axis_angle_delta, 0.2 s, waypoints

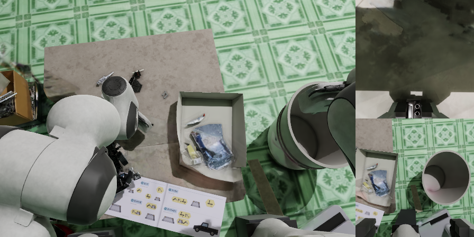R 317 -357 439, 1 -2 -100, 1 -100 2, 78. L 469 152 12, 0 0 -100, 71 71 -1, 13. Camera 150 -1 989, 29 -2 -96, -8 -100 0

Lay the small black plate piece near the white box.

right position: 0.0 0.0 0.0
left position: 0.0 -0.1 1.0; rotation: 0.42 0.90 0.08 0.1; gripper: 1.0
